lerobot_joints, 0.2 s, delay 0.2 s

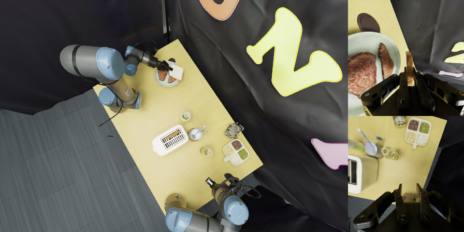R joints -48 -57 -119 -93 91 26, 280 -341 295, 0 1 -100, 26 -97 -1, 45. L joints -37 -95 -150 -40 26 15, 460 414 111, 66 -63 -42, 31 -28 91, 17. Camera 224 -31 1158, 8 13 -99, 86 -51 0
{"right_j1.pos": -47.8, "right_j2.pos": -57.1, "right_j3.pos": -119.2, "right_j4.pos": -93.2, "right_j5.pos": 90.7, "right_j6.pos": 26.5, "right_grip.pos": 52, "left_j1.pos": -36.9, "left_j2.pos": -94.8, "left_j3.pos": -149.6, "left_j4.pos": -40.1, "left_j5.pos": 25.9, "left_j6.pos": 14.7, "left_grip.pos": 20}

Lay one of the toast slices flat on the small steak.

{"right_j1.pos": -47.8, "right_j2.pos": -57.1, "right_j3.pos": -119.2, "right_j4.pos": -93.2, "right_j5.pos": 90.7, "right_j6.pos": 26.5, "right_grip.pos": 51, "left_j1.pos": -36.7, "left_j2.pos": -98.5, "left_j3.pos": -150.3, "left_j4.pos": -35.8, "left_j5.pos": 26.0, "left_j6.pos": 14.8, "left_grip.pos": 19}
